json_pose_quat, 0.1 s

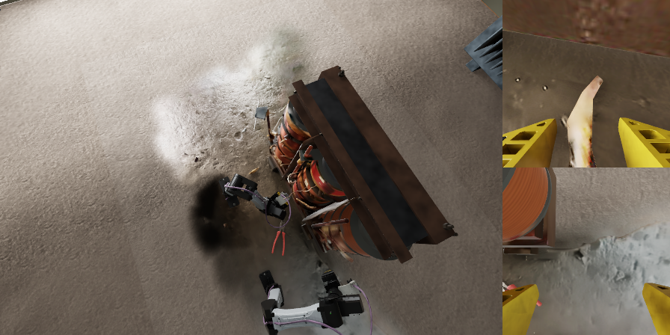R 279 -352 303, 48 2 -88, 2 -100 -1, 94. L 297 126 12, 75 18 -64, 24 -97 0, 55. Camera 12 18 1395, 13 26 -96, 91 -42 1
{"right": {"position": [0.279, -0.352, 0.303], "rotation": [0.005, -0.969, -0.010, -0.247], "gripper": 0.094}, "left": {"position": [0.297, 0.126, 0.012], "rotation": [0.051, -0.898, -0.109, -0.423], "gripper": 0.055}}

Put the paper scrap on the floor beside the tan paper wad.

{"left": {"position": [0.295, 0.126, 0.011], "rotation": [0.051, -0.902, -0.108, -0.416], "gripper": 0.015}}
